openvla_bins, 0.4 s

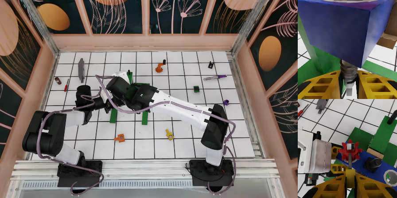R -117 -29 851, -34 -20 92, 89 -38 25, 9. L -143 -7 967, 85 -25 46, 47 77 -44, 15. Camera 967, 1 -49 -87

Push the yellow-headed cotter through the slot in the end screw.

126 128 131 128 128 128 0 128 128 128 128 128 128 0
